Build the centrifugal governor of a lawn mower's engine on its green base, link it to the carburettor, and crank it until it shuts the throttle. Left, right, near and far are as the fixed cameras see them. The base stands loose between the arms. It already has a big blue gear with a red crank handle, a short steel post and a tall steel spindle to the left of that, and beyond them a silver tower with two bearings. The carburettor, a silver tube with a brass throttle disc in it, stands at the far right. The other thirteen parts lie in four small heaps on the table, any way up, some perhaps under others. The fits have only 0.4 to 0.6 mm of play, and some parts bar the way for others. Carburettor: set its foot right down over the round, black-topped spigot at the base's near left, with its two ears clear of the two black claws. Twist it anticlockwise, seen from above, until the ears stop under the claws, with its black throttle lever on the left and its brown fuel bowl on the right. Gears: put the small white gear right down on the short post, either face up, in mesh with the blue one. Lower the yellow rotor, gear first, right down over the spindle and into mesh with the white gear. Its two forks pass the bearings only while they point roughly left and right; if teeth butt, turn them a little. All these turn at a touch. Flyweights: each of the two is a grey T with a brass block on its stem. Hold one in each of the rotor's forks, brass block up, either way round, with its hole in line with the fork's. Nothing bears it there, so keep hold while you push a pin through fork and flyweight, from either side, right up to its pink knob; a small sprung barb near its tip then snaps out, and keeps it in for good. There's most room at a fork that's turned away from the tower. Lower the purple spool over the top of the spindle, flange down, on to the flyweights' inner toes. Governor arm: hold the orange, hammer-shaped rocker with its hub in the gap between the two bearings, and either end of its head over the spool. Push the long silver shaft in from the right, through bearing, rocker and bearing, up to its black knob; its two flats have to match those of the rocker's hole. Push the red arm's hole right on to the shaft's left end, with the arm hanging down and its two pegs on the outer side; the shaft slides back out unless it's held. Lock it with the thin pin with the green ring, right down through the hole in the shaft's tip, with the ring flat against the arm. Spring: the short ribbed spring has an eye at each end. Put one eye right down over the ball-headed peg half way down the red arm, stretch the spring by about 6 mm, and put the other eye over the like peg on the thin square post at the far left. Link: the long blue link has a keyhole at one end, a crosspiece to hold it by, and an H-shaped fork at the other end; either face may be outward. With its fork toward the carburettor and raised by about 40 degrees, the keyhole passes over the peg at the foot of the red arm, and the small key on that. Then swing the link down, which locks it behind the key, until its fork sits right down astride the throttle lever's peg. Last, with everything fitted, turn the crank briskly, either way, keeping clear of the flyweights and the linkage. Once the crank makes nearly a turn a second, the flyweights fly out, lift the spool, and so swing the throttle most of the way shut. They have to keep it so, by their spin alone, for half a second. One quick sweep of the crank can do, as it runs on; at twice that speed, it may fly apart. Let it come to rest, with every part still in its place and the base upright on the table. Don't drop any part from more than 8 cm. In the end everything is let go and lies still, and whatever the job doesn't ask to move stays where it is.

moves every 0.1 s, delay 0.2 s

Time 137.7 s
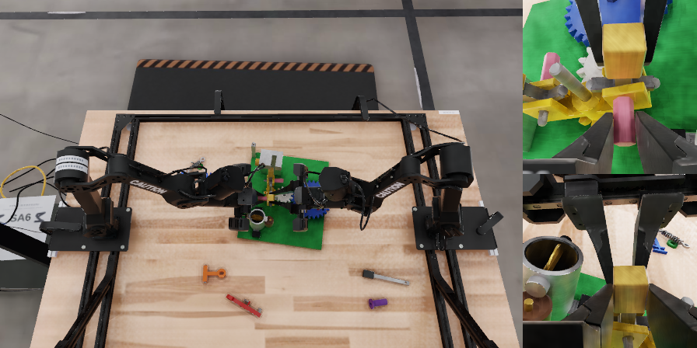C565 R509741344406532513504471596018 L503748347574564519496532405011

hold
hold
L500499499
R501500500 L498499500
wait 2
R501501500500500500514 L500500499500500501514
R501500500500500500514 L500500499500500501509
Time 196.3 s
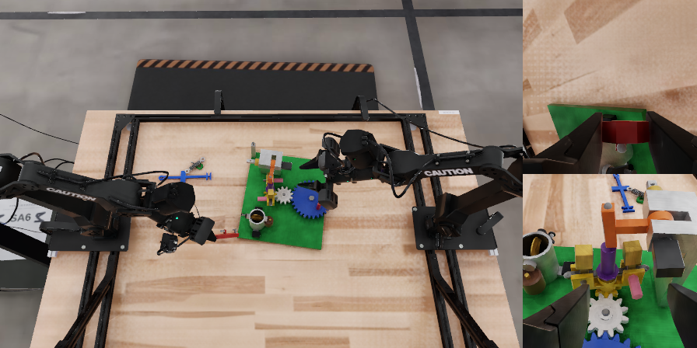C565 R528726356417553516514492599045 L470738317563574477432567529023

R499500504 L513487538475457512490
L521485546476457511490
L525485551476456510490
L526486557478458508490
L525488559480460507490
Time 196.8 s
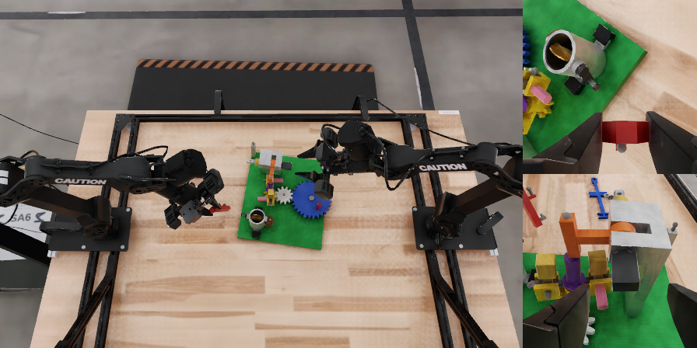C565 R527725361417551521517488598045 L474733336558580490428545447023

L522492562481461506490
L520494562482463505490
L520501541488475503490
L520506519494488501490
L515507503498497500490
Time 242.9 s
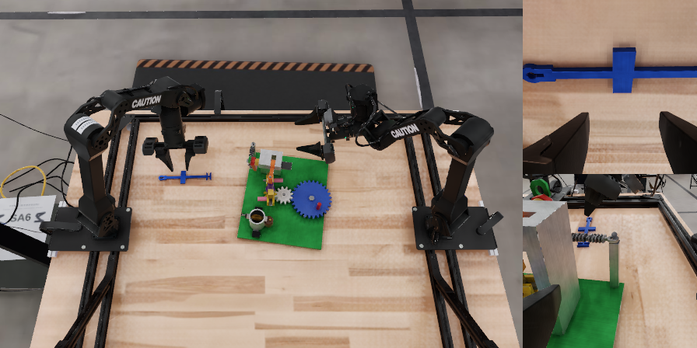C565 R528733388403525499499500600079 L443750370502587450600499502033

L501517491
L501513493
L500510494
L500510495
L500507496
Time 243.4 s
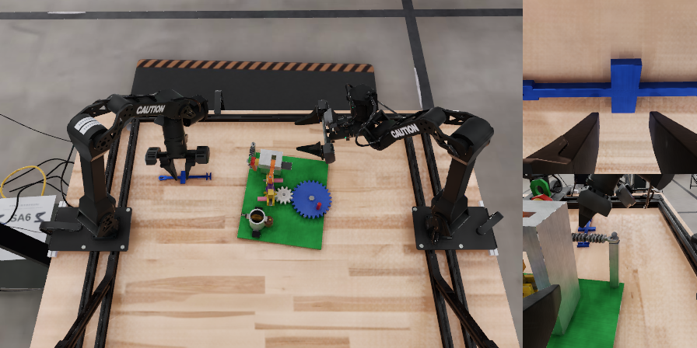C565 R528733388403525499499500600079 L443757366501587451600500502027

L500504498
hold
hold
L500501500500500500474
L500501500500500500474
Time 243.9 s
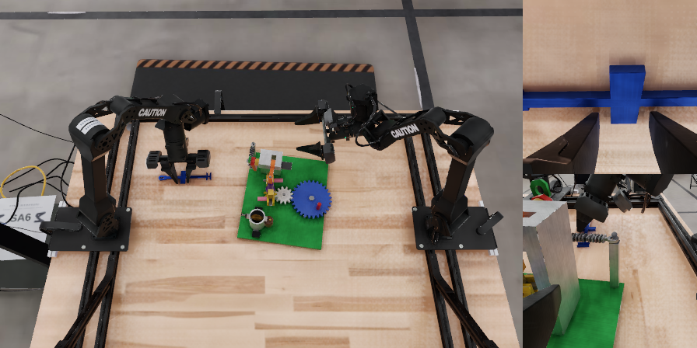C565 R528733388403525499499500600079 L443759365501587451600500501027

L500500500500500500486
L500500500500500500487
L500500500500500500487
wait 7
L500495500
L500489500
L500481500
L500474500
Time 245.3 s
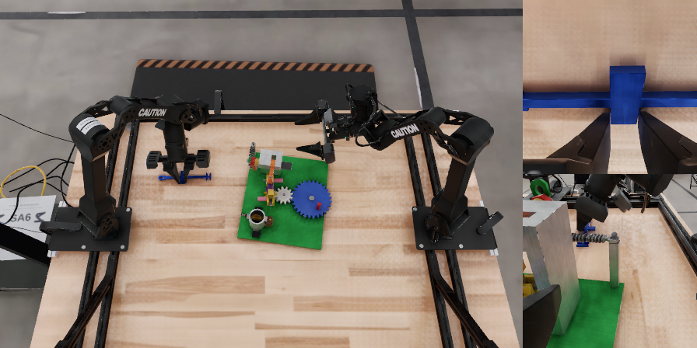C565 R528733388403525499499500600079 L443758364501587450600500501014

L500479500
L500486500
L500494500
L501497501
hold
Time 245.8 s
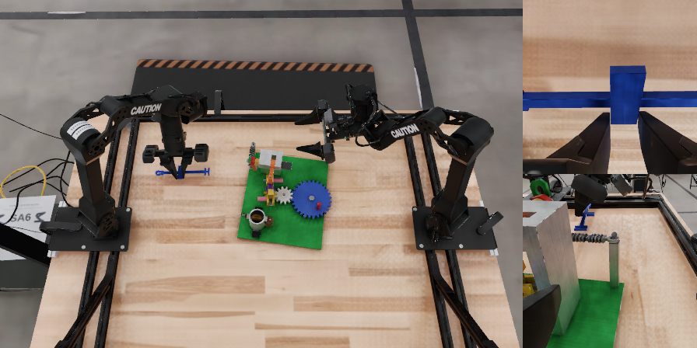C565 R528733388403525499499500600079 L443750364501587450600500501014

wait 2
R494495505495504497500 L507498499502502492490
R488489511490508495500 L514496498504505484490
R479474518481517491500 L527490495509510471490
R475466521474524487500 L537485495513515461490
R479460514472528486500 L542484494516518457490
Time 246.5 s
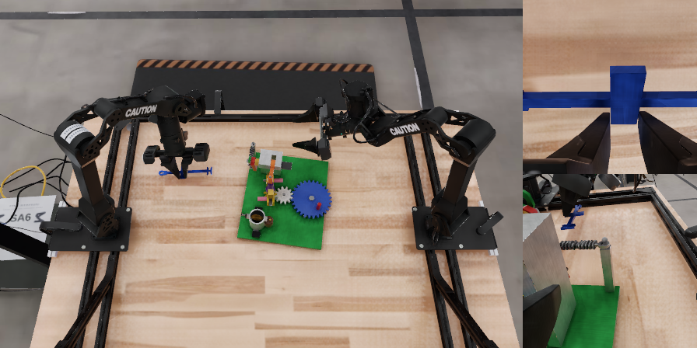C565 R524730391405531504507510599079 L447748364512588453599485497014

R485461506472529486500 L541484495517519457490
R493465493475530485500 L540486495517521459490
R497469484477531484500 L540488496517522460490
R501479470481533482500 L539493496519523461490
R503487461485534480500 L536495495519523461490
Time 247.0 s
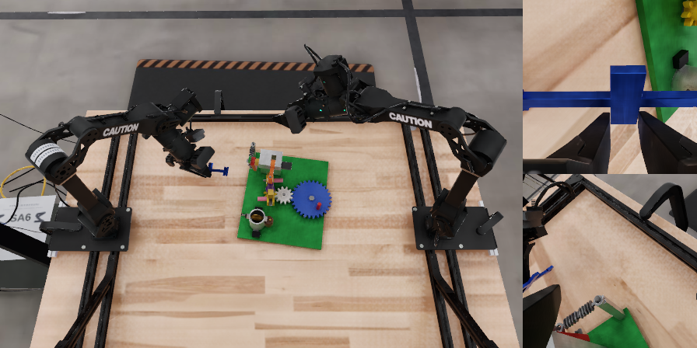C565 R516712394425560526558542570079 L467741362559572464559431458014

R500501448493532479500 L531500492518522463490
R497511443500529479500 L527502490518521465490
R492519441509521483500 L523503491511512480490
R488520444514515487500 L521503495504504493490
R485523443517508491500 L515503497
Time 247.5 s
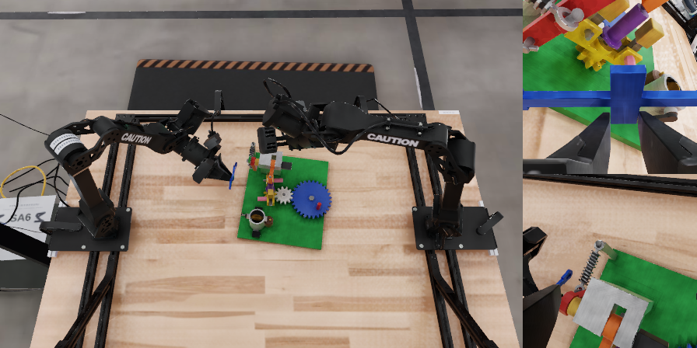C565 R515711370470583547595521523079 L484740358580539455491433426014

R486523443518504493500 L509503499
R485521442520500497500 L504500500
R487521442520497499500
R490520444519495501500
R491519446517494503500
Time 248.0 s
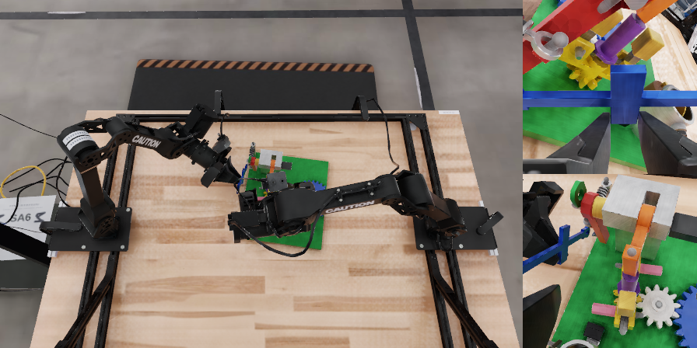C565 R508723341486567573598502518079 L489742357581538454488434425014

R495512462512495503500
R497507475507496503500
R499503490503498501500
R499500496
hold
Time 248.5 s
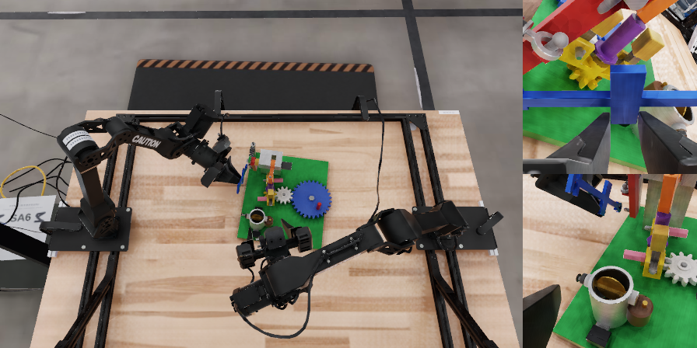C565 R505730321477549584596500527079 L489742357581538454488434425014

hold
hold
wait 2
L503500500
L504500499500501500490
L504499500
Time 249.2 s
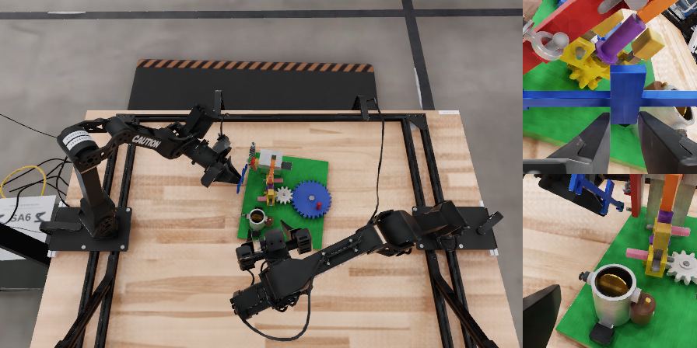C565 R505730320476548584596501527079 L489742357581538454488434425014

L504500500
L505500499
L504500499
L504500499
L504500500
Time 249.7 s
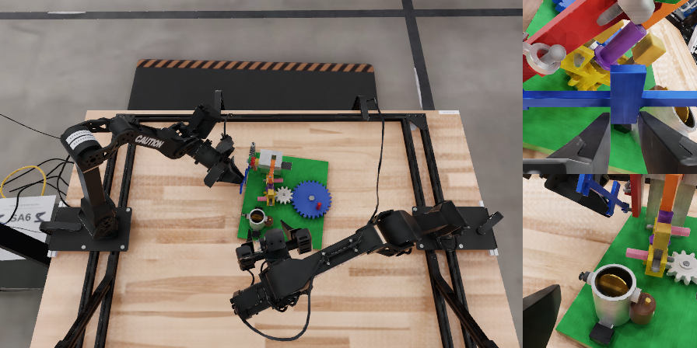C565 R505730320476548584596501527079 L491742357580538454488434426014

L503500500
L503500499
L504500499
L504500499
hold
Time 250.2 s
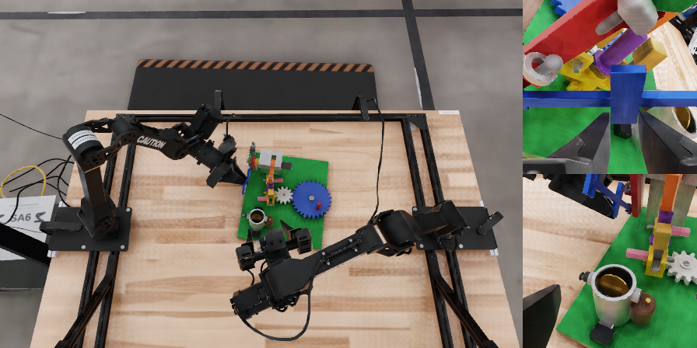C565 R505730320476548584596501527079 L493742356580538454488434425014

hold
hold
hold
L500501499502501500490
L499503499505501500490
L500504500507500499490
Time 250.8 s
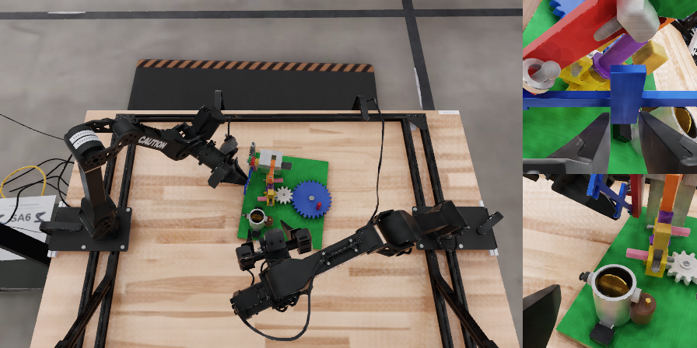C565 R505730320476548584596501527079 L494742356580538454488434426014

L500505499508499499490
L500505498509499498490
L499505498509500499490
L499504499506500499490
L500503500506500499490
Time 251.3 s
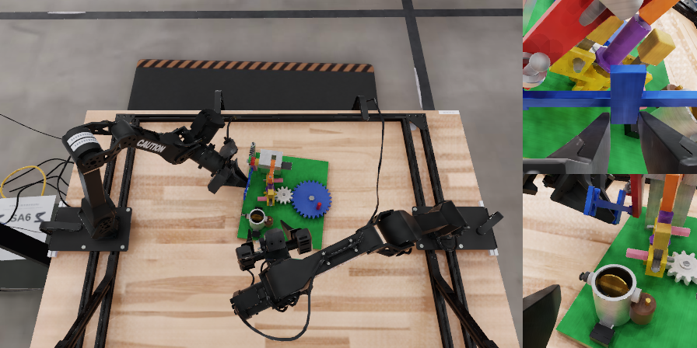C565 R505730320476548584596501527079 L494744356581542458487444418014

L500504499507500499490
L500505499508500499490
L499506498509500499490
L500503499506500499490
L500504500506500499490
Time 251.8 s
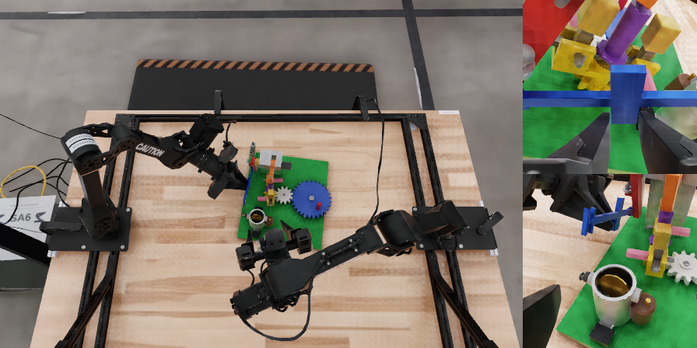C565 R505730320476548584596501527079 L494746355581545463485455412014

L500505500507500499490
L499506500509500499490
L500505500509500499490
L500504500506500499490
L500504500506500499490
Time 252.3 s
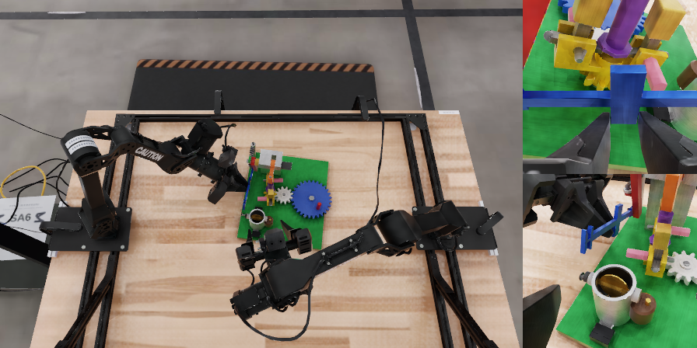C565 R505730320476548584596501527079 L494748355582548469484467407014

L499505500507499499490
L499506500508499499490
L500505501507500499490
L500504501506500499490
L500503501506500499490
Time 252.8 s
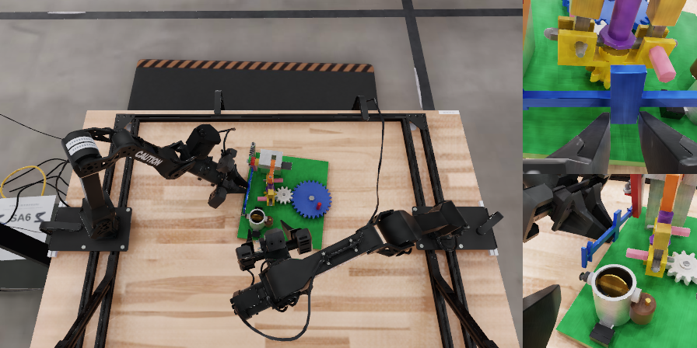C565 R505730320476548584596501527079 L494750355584549475484478404014

L499502500503500500490
hold
hold
hold
hold
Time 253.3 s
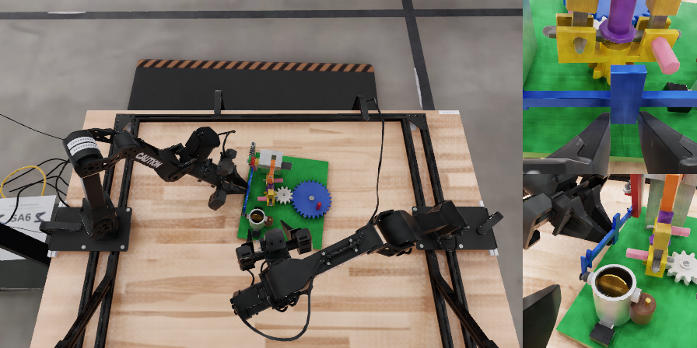C565 R505730320476548584596501527079 L493751355584550478484485403014

L500502500502500499490
L499504499505500497490
L499504498503500498490
L499503499504500499490
L500503500505500500490
L500504501506500499490
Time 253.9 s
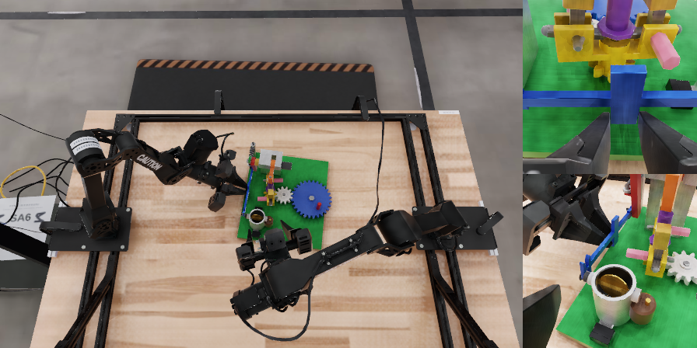C565 R505730320476548584596501527079 L493752355585548480483489402014

L500504501506500499490
L499504500504500500490
hold
hold
hold
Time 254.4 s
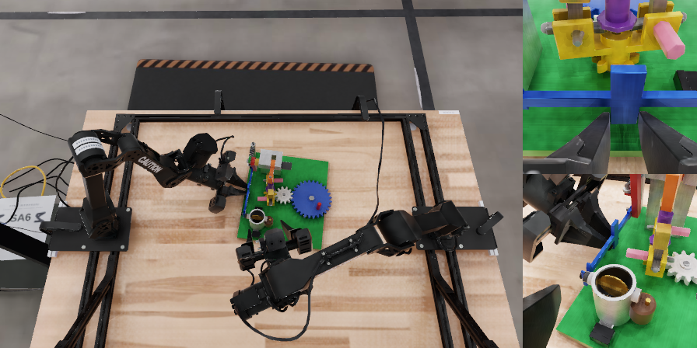C565 R505730320476548584596501527079 L493753355586549485484498401014

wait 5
R506503509496500496460 L500500500500500500514
R512506517492501492460 L500500500500500500512
R526511529483499486460 L500500500500500500510
R538516535475496482460
R545519532471490484465
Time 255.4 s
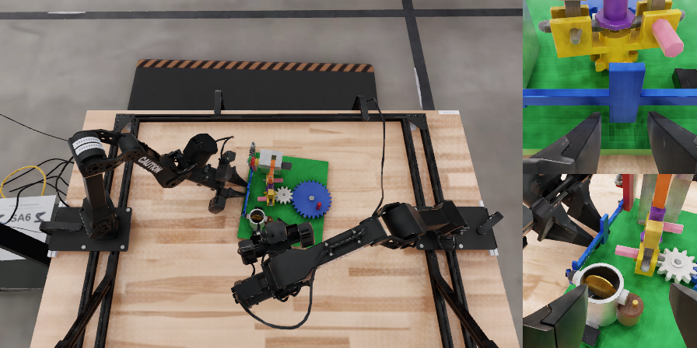C565 R509731325480557580596496527041 L493754355585549484483498401025

R547520525471487487482
R547519516475484492500 L496496501
R544518509476482497500 L491493501
R532514503484486500500 L482487503
R520509500490491501500 L477481504
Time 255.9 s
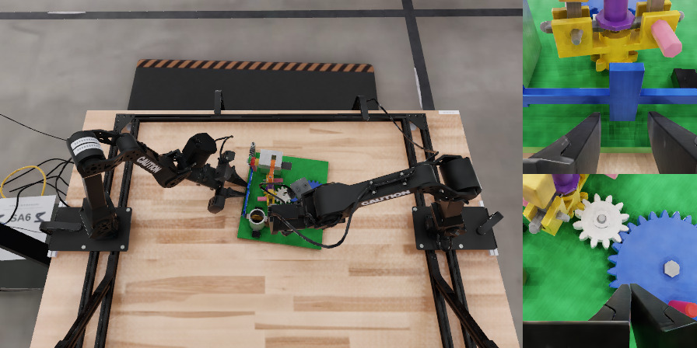C565 R531739338486590542587492548000 L492753355586549484483498401025

R508503500496496501500 L481478484500494505540
R502501500 L488478463500489510540
L484478453501484510540
L477476456502481507523
L467475463502480502511
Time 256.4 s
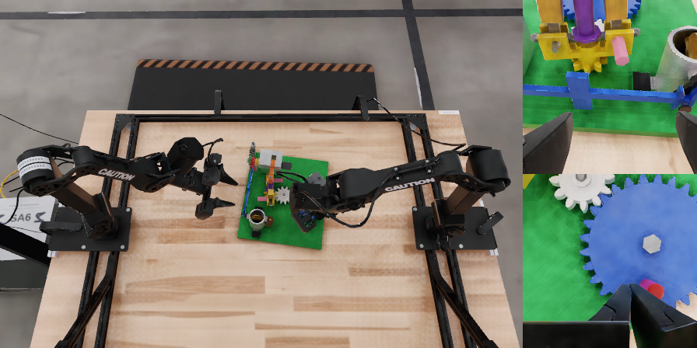C565 R539742338481594527581499558000 L484743347582556493493498400063

L461473471503480497500
L458474483502482492500
L458474490501484488500
L469482498500488490500
L481489500500493493500
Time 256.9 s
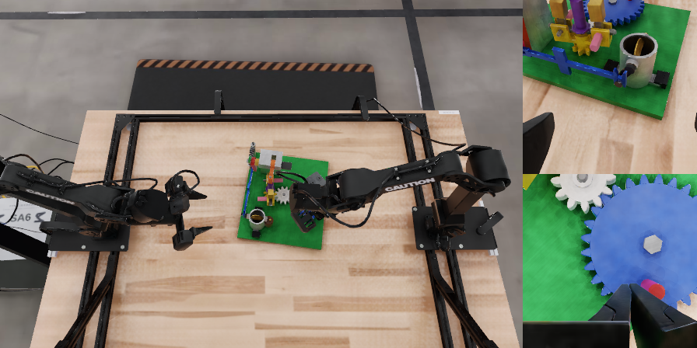C565 R539742338481594527581500558000 L466730331582554521524502403079

L492494501500496496500
L498499499
hold
hold
hold
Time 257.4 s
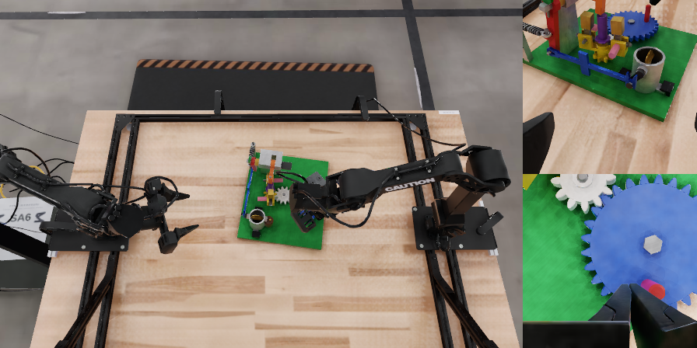C565 R539742338481594527581500558000 L460725331584546529533500406079

hold
R501504500
R501508500500498500500
R501515500500496500500
R501520500500496500500
R501517500500497500500
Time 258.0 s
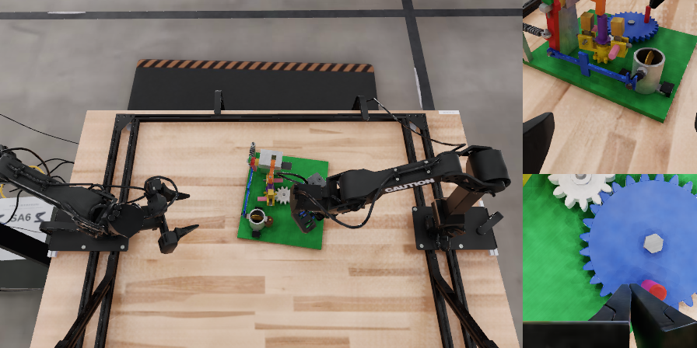C565 R539744338480594527581500559000 L460725331584546529533500406079

R500510500
R501505501
R501502500
R504501501500495499500
R506501503500491499500
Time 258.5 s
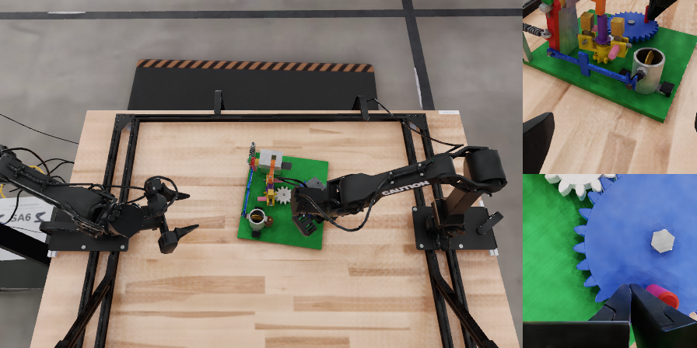C565 R539750338479594527579500562000 L460725331584546529533500406079

R514501511501468500500
R521501519501448500500
R518500544503437500500
R511499565502438500500
R508483560501463500500
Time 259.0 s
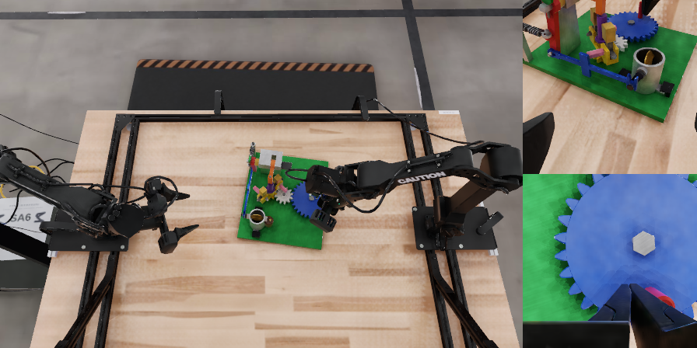C565 R545750344469594512538501593000 L460725331584546529533500406079

R511470547502488500500
R506478521
R502492506
hold
hold
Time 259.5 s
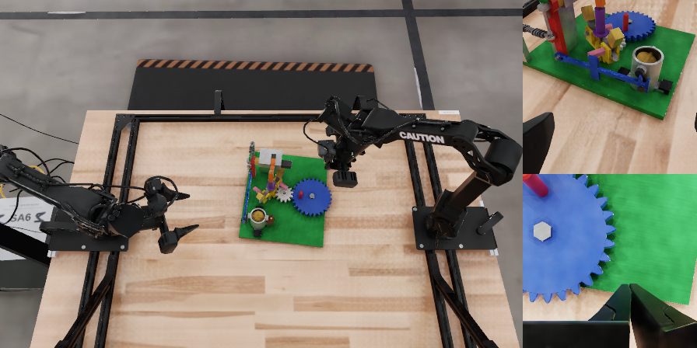C565 R549742367467594499496499600000 L460725331584546529533500406079

hold
hold
hold
hold
hold
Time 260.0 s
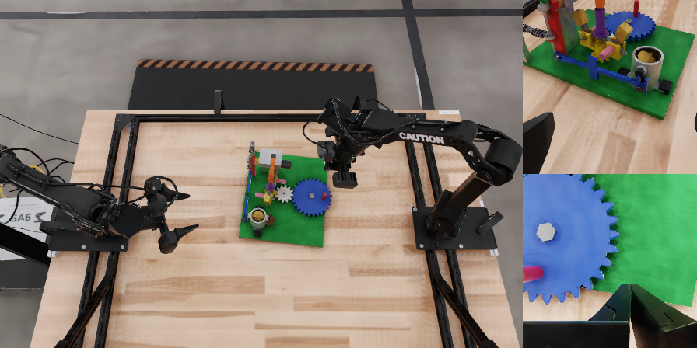C565 R549742366467594499495499600000 L460725331584546529533500406079

hold
hold
R501491500
R500481500
R496478484507503504540
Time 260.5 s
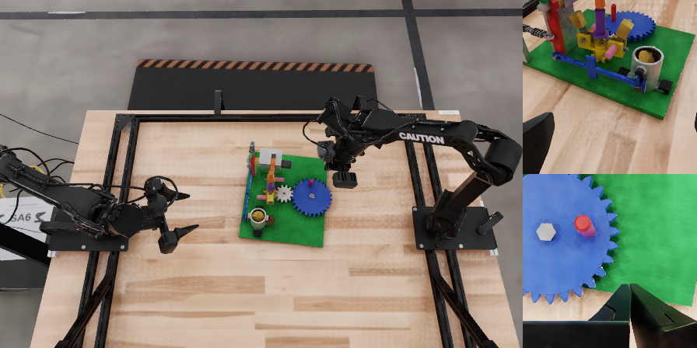C565 R549742366467594499495499600000 L460725331584546529533500406079

R492481467514506508540
R492487455516510515540
R494488454514512521540
R500488453508512527537
R504487454504512531523
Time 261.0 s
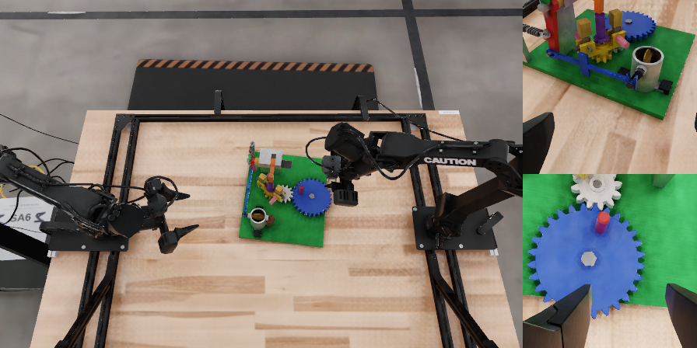C565 R547734355458589516503484599042 L460725331584546529533500406079

R510488459497511533508
R514488464492510534500
R512492476491506525500
R508495485493504516500
R504497495497502507500
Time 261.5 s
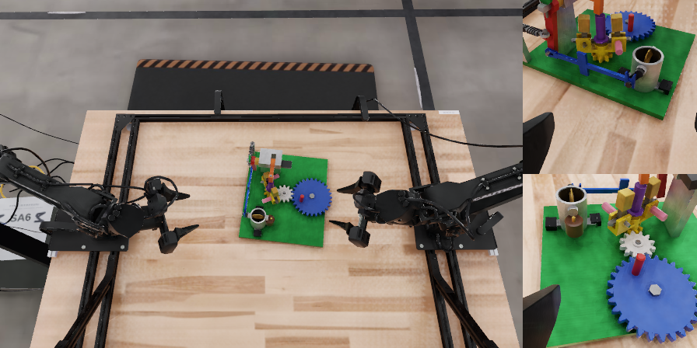C565 R550727332421553531532492594079 L460725331584546529533500406079

R502499499
hold
hold
hold
hold
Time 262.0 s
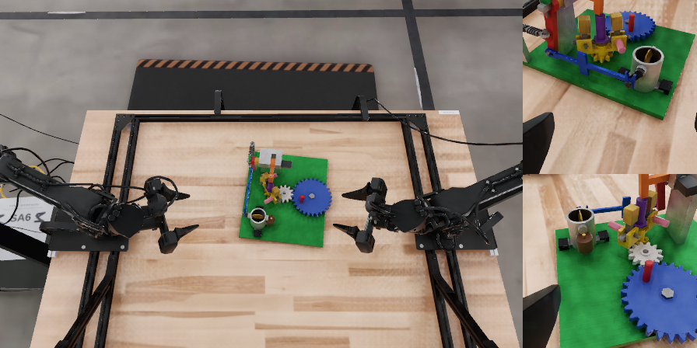C565 R551726329417546531535500594079 L460725331584546529533500406079

hold
hold
hold
hold
hold
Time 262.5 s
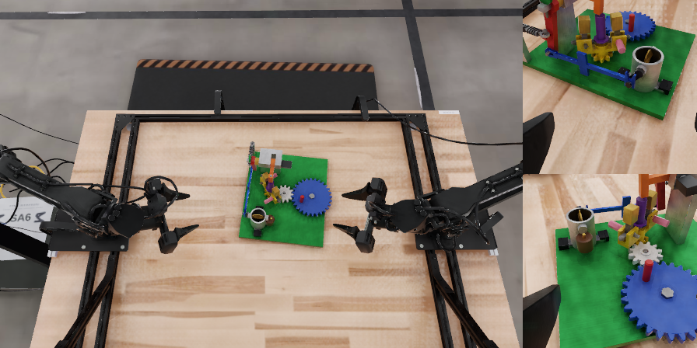C565 R551726329417546531535500594079 L460725331584546529533500406079

hold
hold
hold
hold
hold
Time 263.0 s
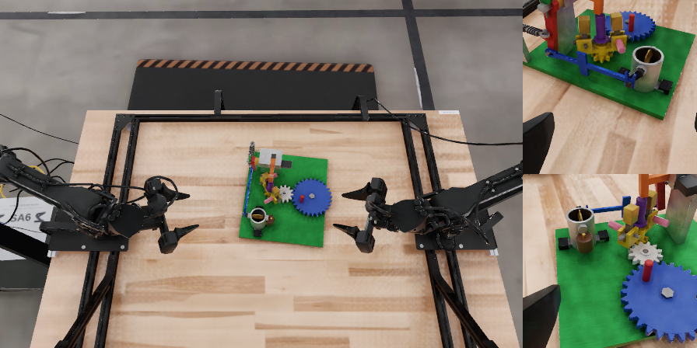C565 R551726329417546531535500594079 L460725331584546529533500406079

done
